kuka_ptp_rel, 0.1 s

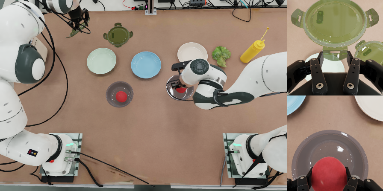R joints 36 8 10 -145 -20 159 51, 342 -172 84, 16 3 -99, 22 -98 1, 62. L joints -19 33 13 -87 -8 119 -55, 695 412 185, 0 0 -100, 76 -65 0, 53. Camera -31 20 1041, 32 3 -95, 0 -100 -3

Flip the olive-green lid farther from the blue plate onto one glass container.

R: PTP_REL {A1 0.01, A2 1.38, A3 -0.46, A4 0.24, A5 -1.29, A6 1.25, A7 -0.57}
R: GRIP(61.8)
L: PTP_REL {A1 -0.26, A2 -1.00, A3 -0.25, A4 -0.96, A5 -0.72, A6 0.22, A7 -1.44}
L: GRIP(13.0)
